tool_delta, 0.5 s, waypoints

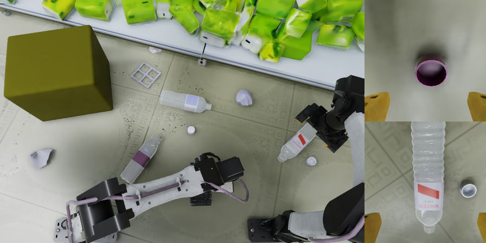R 415 760 237, 8 99 8, 66 1 -75, 90. L 53 838 80, -2 100 1, 2 1 -100, 73. Camera 893, 0 94 34, 100 0 0

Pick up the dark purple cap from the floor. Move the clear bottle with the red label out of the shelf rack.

R501501500499501501500 L505502500499501502499
